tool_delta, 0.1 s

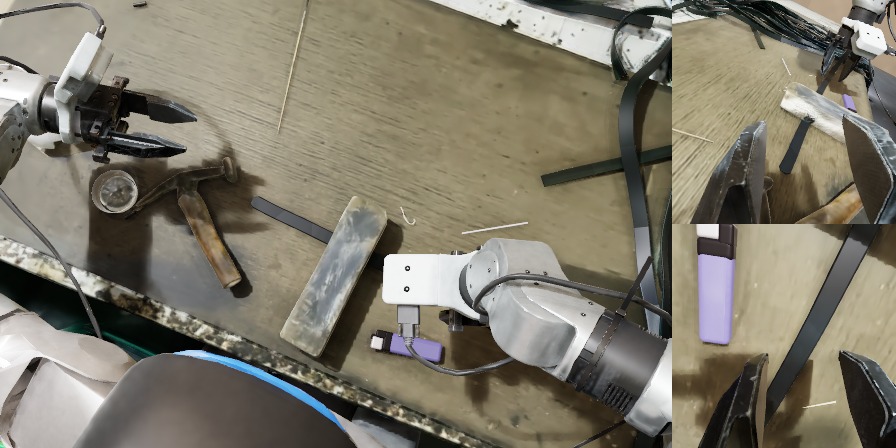R 122 629 51, -14 99 -1, 7 3 100, 38. L -159 549 212, 98 13 -15, -10 -36 -93, 39. Camera 675, 0 98 21, 100 0 0

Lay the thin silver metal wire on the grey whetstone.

R488515495499499496501 L500500500500500500501
